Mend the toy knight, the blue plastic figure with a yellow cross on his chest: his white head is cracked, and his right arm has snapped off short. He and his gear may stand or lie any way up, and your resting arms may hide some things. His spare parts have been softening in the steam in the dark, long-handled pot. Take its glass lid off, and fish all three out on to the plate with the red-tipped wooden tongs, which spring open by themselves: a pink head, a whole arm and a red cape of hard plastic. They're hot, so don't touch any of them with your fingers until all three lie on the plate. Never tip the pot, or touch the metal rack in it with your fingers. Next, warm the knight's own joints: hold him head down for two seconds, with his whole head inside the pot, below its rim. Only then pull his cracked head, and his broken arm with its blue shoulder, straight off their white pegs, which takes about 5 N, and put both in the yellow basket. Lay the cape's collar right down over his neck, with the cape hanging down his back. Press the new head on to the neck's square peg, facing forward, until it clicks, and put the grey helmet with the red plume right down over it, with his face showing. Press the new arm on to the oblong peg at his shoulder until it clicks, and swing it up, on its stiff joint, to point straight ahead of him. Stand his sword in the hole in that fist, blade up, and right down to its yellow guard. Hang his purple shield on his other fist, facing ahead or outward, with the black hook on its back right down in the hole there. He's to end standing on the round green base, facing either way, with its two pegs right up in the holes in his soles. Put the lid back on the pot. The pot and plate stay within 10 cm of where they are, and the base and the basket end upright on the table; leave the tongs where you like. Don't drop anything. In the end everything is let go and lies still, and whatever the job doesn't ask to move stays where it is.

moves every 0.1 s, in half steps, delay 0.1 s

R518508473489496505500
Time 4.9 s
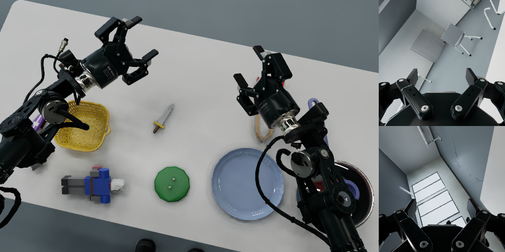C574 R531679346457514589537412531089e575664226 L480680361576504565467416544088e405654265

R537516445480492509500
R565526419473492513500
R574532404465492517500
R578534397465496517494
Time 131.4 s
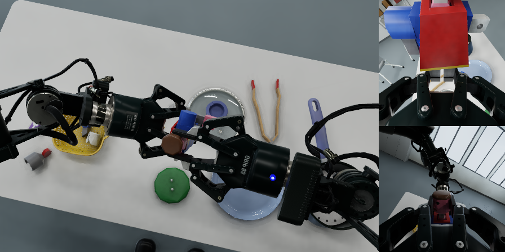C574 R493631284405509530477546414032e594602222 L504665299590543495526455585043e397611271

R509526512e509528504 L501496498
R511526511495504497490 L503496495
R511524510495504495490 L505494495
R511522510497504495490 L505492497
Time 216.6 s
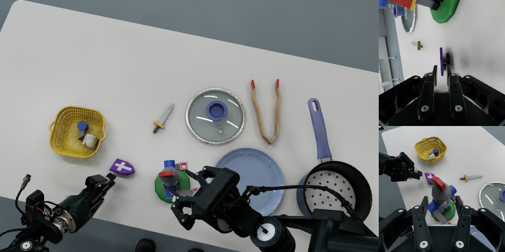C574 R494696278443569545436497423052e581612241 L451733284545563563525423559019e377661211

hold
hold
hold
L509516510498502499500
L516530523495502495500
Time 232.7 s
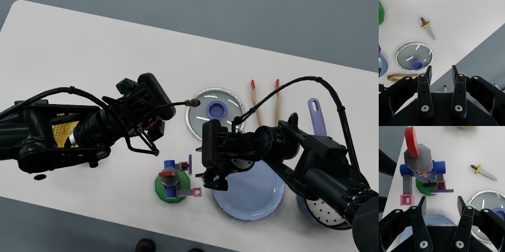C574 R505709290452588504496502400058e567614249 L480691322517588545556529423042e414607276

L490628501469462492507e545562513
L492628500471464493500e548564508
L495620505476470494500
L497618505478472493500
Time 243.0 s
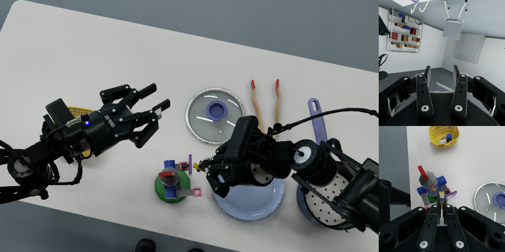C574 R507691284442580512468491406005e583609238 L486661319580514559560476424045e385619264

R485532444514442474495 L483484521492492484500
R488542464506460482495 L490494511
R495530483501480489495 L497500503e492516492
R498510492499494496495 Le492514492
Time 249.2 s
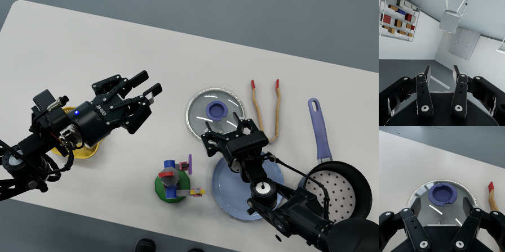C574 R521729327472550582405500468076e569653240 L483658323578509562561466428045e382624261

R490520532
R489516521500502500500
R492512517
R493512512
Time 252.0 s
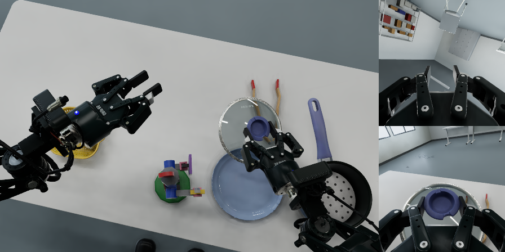C574 R543704311467528590406481471061e595642219 L483658323578509562561466428045e382624261

R610482407496498486490
R608486409493496481490
R613494412488494476490e524432411
R614500416486492477490e513436418
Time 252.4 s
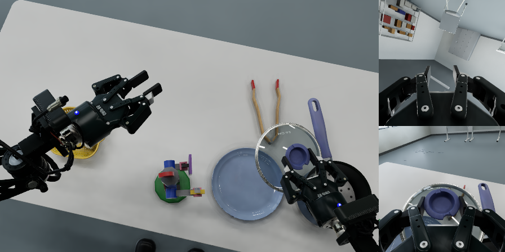C574 R563700293467534588406490468061e604630202 L483658323578509562561466428045e382624261

R619508419484492479490
R620512423482490480490
R591522445488494485490
R562534467492498492490
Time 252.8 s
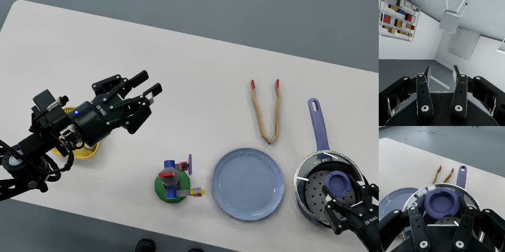C574 R585701278466547581408499462061e605620190 L483658323578509562561466428045e382624261

R521526484
R505512495
R495502497
R498502499
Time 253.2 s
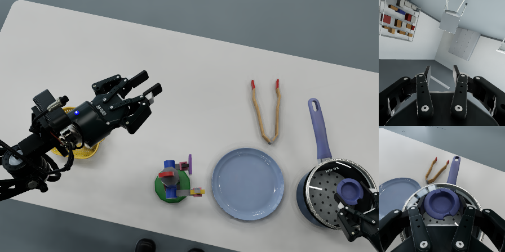C574 R590705275466551579408500461061e605620190 L483658323578509562561466428045e382624261

R498502499
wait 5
R500510500
R502518499502502499490
R502514499
R499512498
R500512500
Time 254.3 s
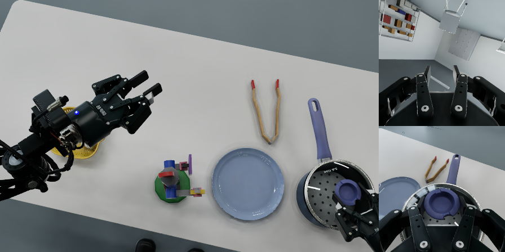C574 R590707275467550580408500462061e605622191 L483658323578509562561466428045e382624261

R500516500
R500516500
R499516498
R499512498e500516492
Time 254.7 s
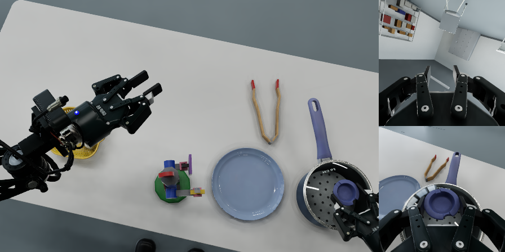C574 R590710276467550580408500462061e605624192 L483658323578509562561466428045e382624261

R499508498e499512490
R500508494
R499506496
R499506496
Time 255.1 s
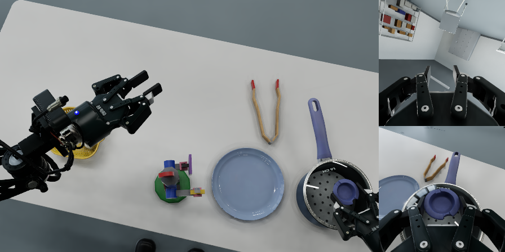C574 R590710276467549581407500462061e605626191 L483658323578509562561466428045e382624261

R499506496
R499506496
R499506496
R499506496
R499506496
R499506496
R499506496
R499506496
R499506496
R499506496498498499514
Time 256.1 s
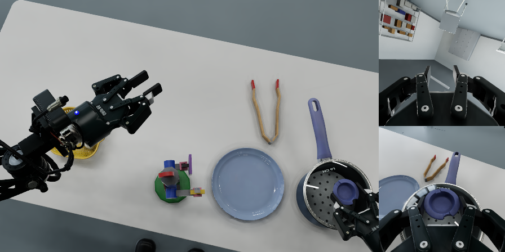C574 R590710276467549581408500462061e605626191 L483658323578509562561466428045e382624261

R499506496498498499514
R499504496498500501512
hold
hold
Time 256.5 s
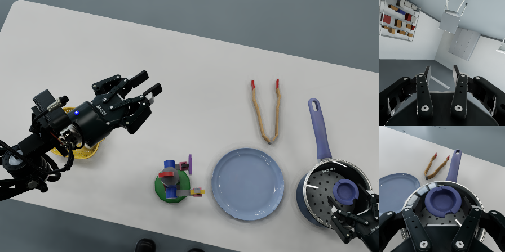C574 R590711275467550580408500461073e605626191 L483658323578509562561466428045e382624261

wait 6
R509486479
R518472458
R534468448500510508500
R544466453500518516500
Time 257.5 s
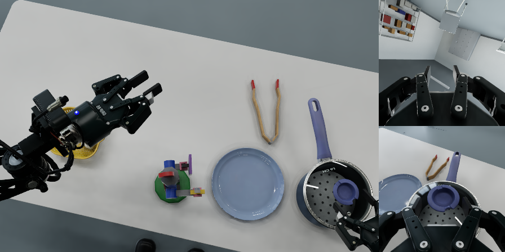C574 R592707271467548581407499463073e605623188 L483658323578509562561466428045e382624261

R540480485501534537500
R534488518504550555500
R502490531508550562500
R480484528512548563500e498534484
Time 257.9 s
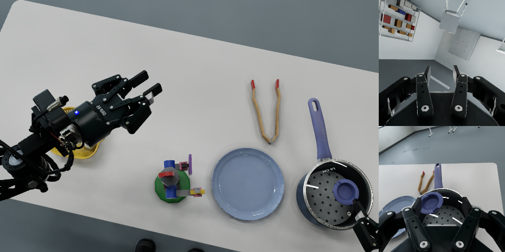C574 R601701271479537591405471490073e605622185 L483658323578509562561466428045e382624261

R450468522516542568500e496532476
R434466509515538573500
R422440502517524566500
R419416501517512558500
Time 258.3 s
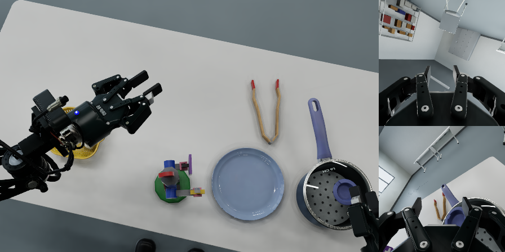C574 R592692276494518598429430509073e604627182 L483658323578509562561466428045e382624261

R443420496512504538500
R464442491504500524500
R485476491499500511500
R495496495
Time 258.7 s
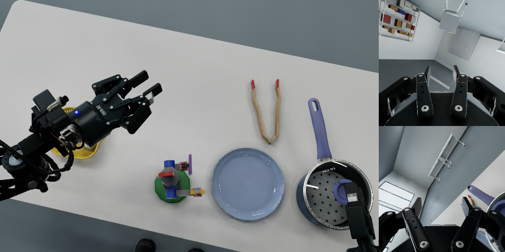C574 R582678276494509599449414505073e604624178 L483658323578509562561466428045e382624261

R499504498
hold
hold
hold
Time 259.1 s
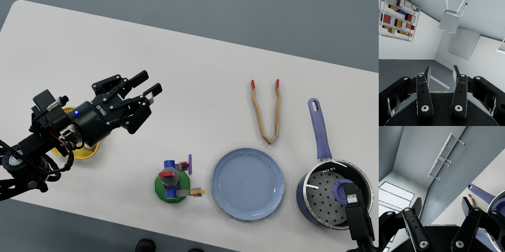C574 R582678275494509599450414505073e604623177 L483658323578509562561466428045e382624261

hold
hold
hold
hold
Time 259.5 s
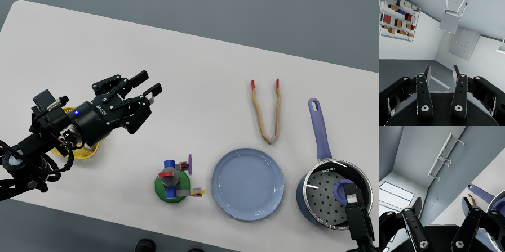C574 R582678275494510599450414505073e604623177 L483658323578509562561466428045e382624261

hold
hold
hold
hold
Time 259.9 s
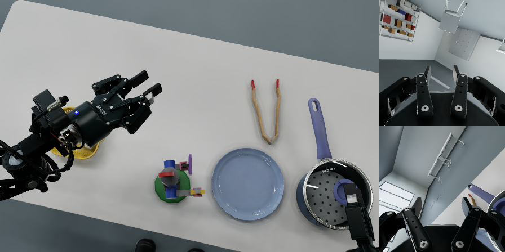C574 R582678275494510599450414505073e604623177 L483658323578509562561466428045e382624261

hold
hold
hold
hold
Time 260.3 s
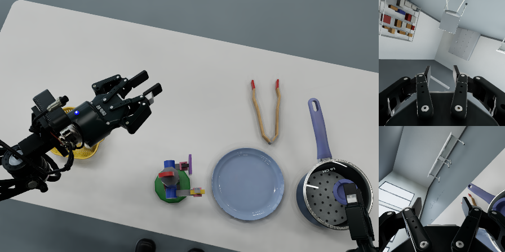C574 R582678275494510599450414505073e604623177 L483658323578509562561466428045e382624261

done
